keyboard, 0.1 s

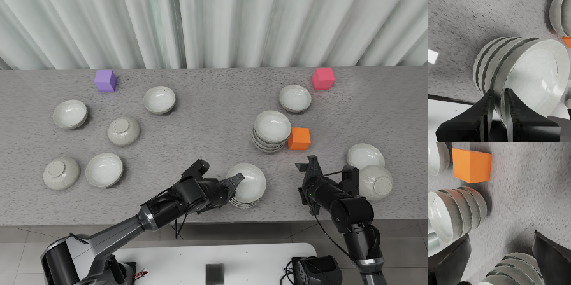R 251 714 243, -12 80 59, 13 61 -78, 65. L 47 734 203, 44 85 28, 73 -52 45, 11. Camera 850, 0 90 44, 100 0 0

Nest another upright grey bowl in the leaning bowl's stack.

L> x11
